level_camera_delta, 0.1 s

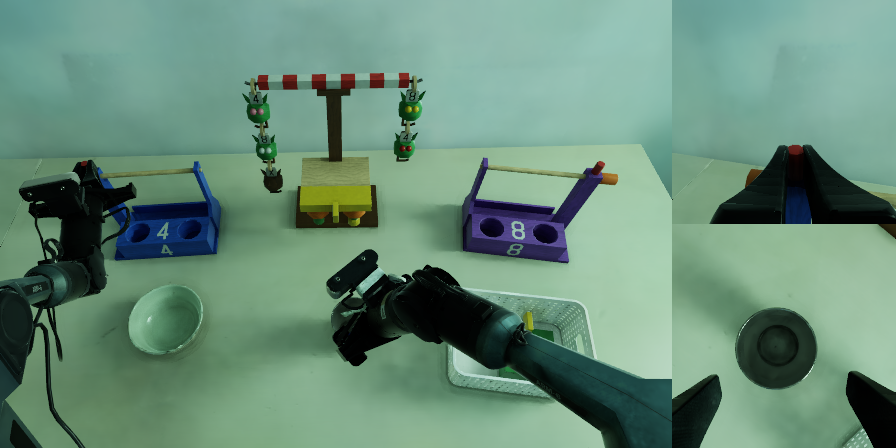R 43 651 260, -23 93 27, 76 0 65, 99. L -448 579 513, -25 1 97, 97 0 25, 13. Camera 766, -1 83 56, 100 2 0

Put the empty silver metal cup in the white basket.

R490502502502498501501 L500500500500500500492
